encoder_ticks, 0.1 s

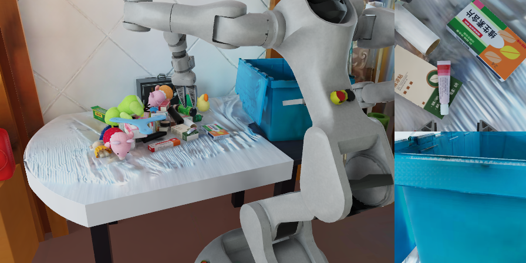R joints -141 4 7 -159 5 2 7, 290 -256 218, 94 0 -34, 0 -100 -1, 119. L joints -52 57 102 -105 -104 69 6, 512 157 186, 16 -24 -96, -70 -71 6, 35. Camera -747 648 611, 85 -36 -38, -39 -92 1
443,2097,2125,238,2109,2072,2127,119,1459,2693,3212,857,859,2838,2118,35

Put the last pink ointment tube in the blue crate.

443,2097,2125,238,2109,2072,2127,119,1440,2682,3246,858,863,2819,2124,35
